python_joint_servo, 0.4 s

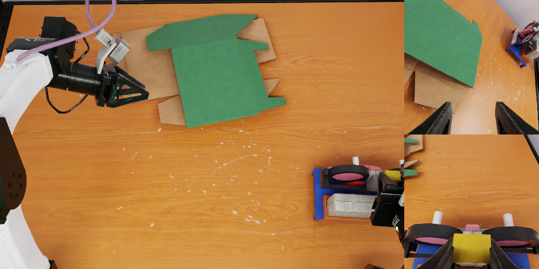R joints -18 18 27 -43 -11 -7, 200 -333 160, 83 -6 -56, -7 -100 0, 26. L joints -3 116 89 -55 63 39, 397 135 141, 2 -89 -46, -73 -33 60, 38. Camera -7 -6 850, 40 2 -92, 0 -100 -2
right.servo_j([-0.306, 0.322, 0.471, -0.753, -0.185, -0.129])
right.gripper.move(0.026)
left.servo_j([-0.044, 2.028, 1.559, -0.958, 1.094, 0.674])
left.gripper.move(0.038)

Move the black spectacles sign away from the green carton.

right.servo_j([-0.511, 0.411, 0.458, -0.658, -0.146, -0.103])
right.gripper.move(0.016)
left.servo_j([0.028, 2.112, 1.650, -0.878, 0.996, 0.410])
left.gripper.move(0.034)
